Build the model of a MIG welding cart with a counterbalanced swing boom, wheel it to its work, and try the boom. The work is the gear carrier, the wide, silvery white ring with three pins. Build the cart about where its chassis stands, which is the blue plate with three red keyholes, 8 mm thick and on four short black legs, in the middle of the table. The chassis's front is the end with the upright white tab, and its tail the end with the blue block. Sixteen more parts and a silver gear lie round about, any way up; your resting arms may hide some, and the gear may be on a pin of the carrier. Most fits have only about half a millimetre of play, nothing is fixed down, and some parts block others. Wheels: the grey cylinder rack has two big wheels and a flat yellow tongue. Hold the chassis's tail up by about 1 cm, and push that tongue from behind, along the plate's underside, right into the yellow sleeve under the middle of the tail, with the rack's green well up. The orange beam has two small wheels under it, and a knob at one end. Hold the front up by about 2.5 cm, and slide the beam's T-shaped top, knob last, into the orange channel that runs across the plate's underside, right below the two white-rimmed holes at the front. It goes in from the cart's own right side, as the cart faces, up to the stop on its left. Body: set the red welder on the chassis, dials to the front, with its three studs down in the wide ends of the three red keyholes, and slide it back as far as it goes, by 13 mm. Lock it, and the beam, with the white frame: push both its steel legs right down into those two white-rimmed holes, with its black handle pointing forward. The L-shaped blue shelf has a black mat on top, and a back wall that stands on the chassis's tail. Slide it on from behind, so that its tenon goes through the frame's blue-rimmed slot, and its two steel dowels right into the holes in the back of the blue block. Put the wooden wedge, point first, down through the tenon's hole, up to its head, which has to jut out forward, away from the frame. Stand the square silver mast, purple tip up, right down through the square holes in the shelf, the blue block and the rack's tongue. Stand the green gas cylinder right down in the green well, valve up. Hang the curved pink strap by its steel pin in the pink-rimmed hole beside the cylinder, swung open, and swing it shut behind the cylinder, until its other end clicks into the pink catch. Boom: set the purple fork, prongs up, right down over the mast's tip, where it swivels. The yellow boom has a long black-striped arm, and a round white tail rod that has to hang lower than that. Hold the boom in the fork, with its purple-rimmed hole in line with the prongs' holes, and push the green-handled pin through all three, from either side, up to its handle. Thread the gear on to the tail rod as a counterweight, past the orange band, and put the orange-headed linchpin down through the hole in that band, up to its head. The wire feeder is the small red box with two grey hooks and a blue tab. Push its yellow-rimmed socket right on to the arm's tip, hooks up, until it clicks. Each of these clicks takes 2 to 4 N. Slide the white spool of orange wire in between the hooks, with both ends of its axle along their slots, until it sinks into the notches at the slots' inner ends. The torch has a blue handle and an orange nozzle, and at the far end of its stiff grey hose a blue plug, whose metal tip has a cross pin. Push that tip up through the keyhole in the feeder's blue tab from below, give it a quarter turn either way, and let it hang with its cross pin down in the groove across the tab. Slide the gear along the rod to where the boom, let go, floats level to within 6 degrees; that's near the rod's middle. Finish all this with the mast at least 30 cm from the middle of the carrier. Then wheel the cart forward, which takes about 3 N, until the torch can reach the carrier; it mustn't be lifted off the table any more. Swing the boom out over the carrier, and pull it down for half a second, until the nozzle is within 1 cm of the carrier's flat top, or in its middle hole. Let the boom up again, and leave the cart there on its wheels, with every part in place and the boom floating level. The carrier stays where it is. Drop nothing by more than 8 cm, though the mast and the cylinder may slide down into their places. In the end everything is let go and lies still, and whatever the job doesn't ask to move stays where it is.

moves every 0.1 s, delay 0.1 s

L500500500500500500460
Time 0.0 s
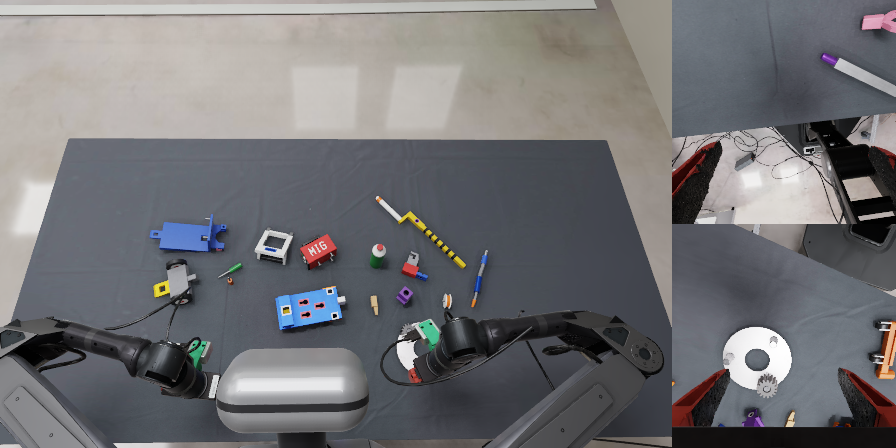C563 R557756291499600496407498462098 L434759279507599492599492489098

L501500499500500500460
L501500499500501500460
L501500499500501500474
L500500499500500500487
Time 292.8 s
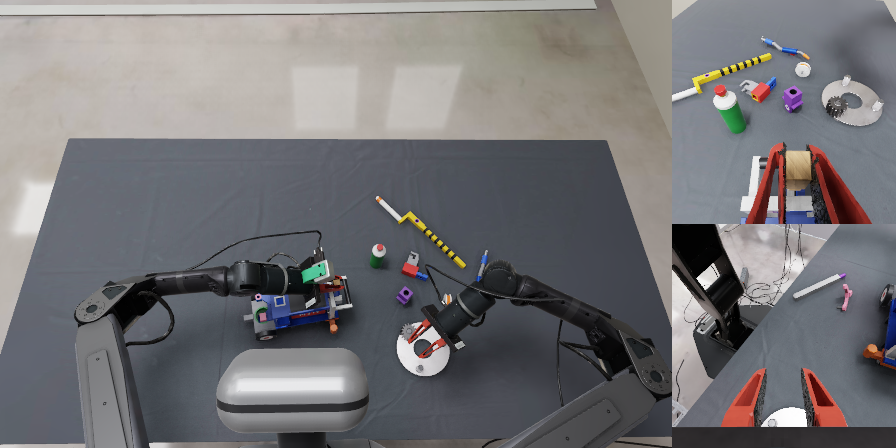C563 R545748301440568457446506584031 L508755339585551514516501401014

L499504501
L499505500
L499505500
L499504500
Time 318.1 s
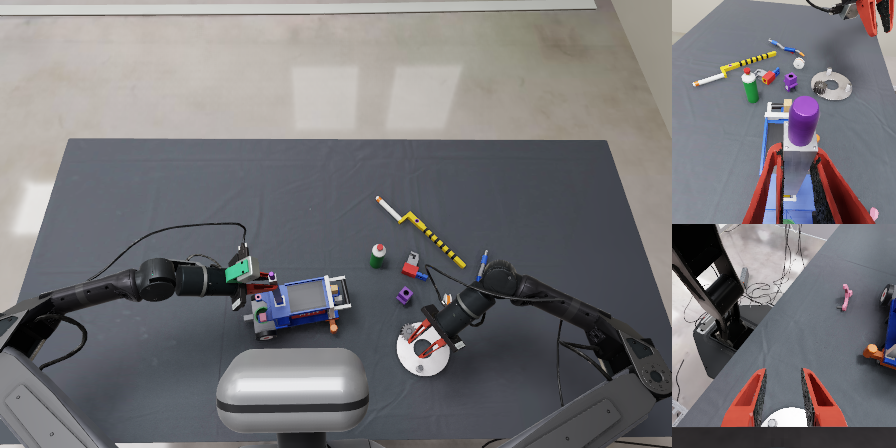C563 R545748301440568457446506584032 L472734333585550515518500402016

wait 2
L500502500
L500503500
L500503500
L500503500
L500503500
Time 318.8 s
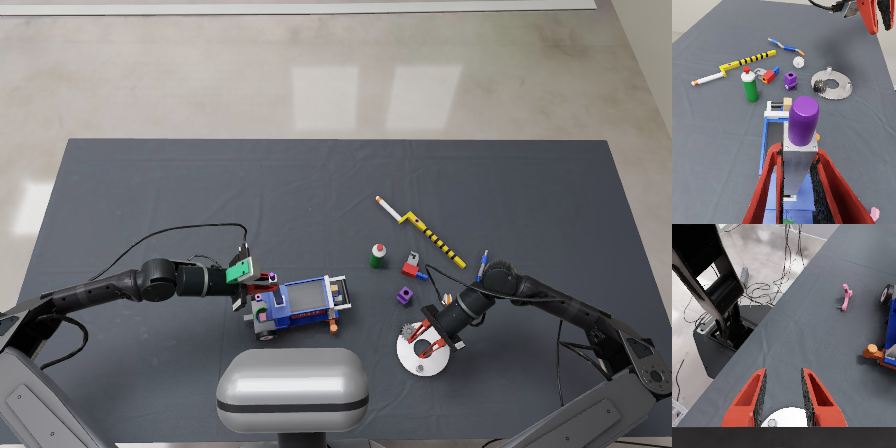C563 R545748301440568457446506584032 L472735333585550515518500402016

L500502500
L500502501
L500502501
L501502500
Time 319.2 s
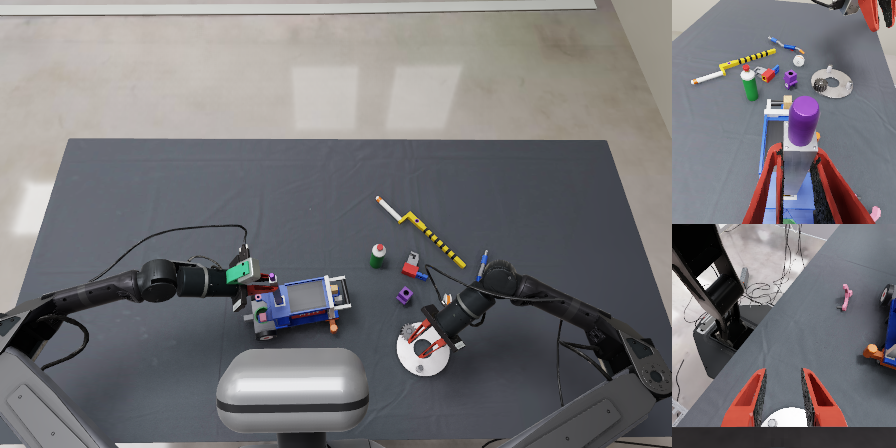C563 R545748301440568457446506584032 L472736333585551515518500402016

hold
L501501500
L500501500
L500502500
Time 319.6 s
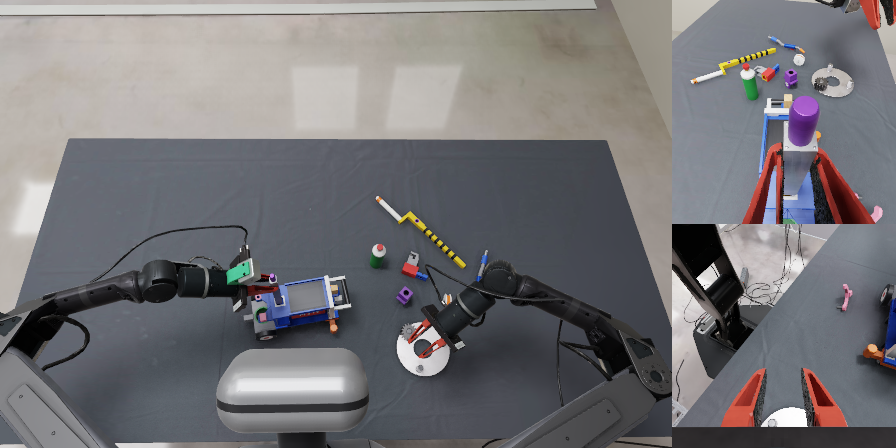C563 R545748301440568457446506584032 L472737333585551515518500402016

L500502501501499499490
L500502501
hold
hold
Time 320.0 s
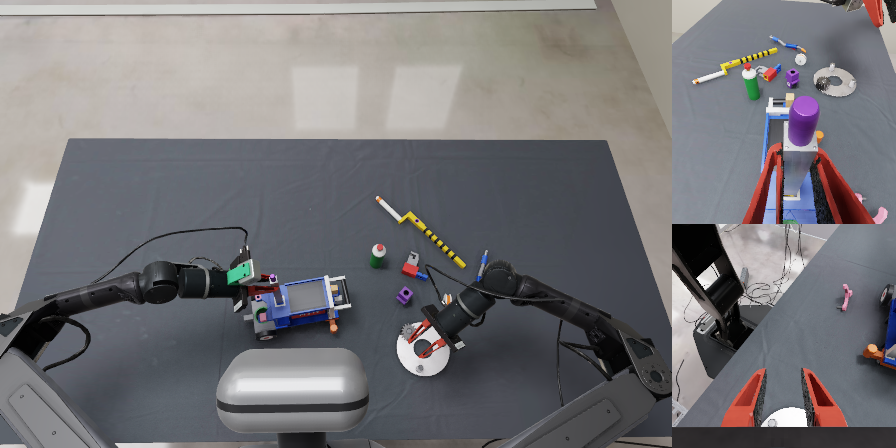C563 R545748301440568457446506584032 L472738333585550516518501402016

hold
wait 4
L500501500
L500502499
L500502499
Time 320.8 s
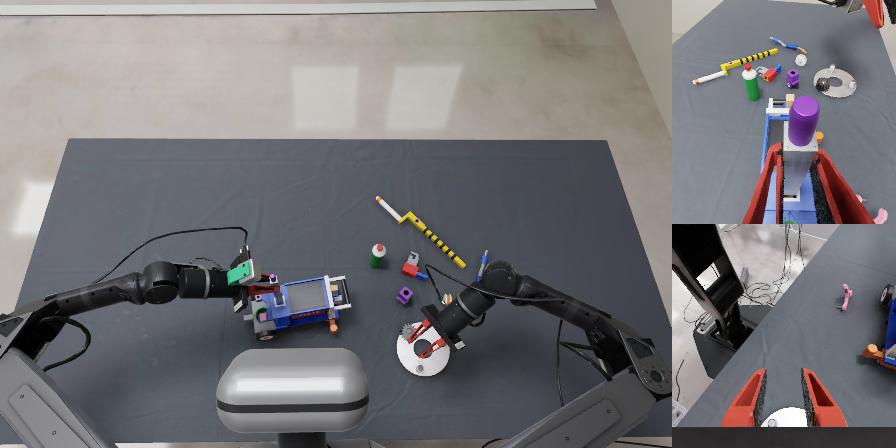C563 R545748301440568457446506584032 L472738333585550516518501402016

L499503500
hold
L500502500
L500502500
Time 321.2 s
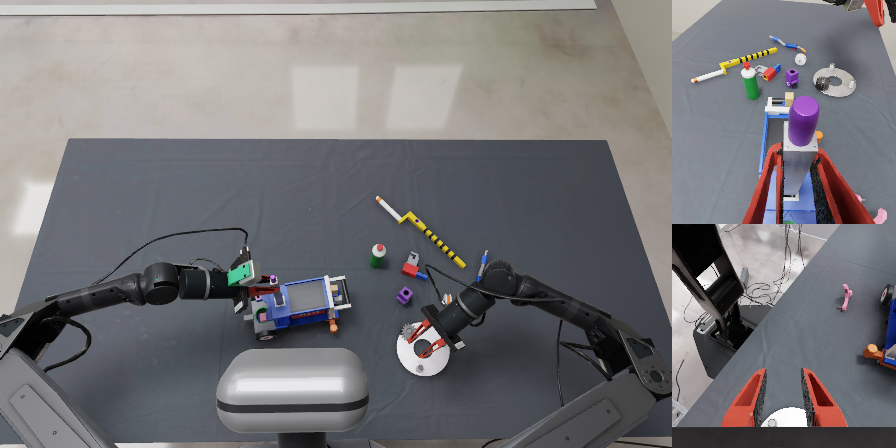C563 R545748301440568457446506584032 L472739333585550516518500402016

L500502500
L500503500
L500503499
L500503499
L500503500
L500503500
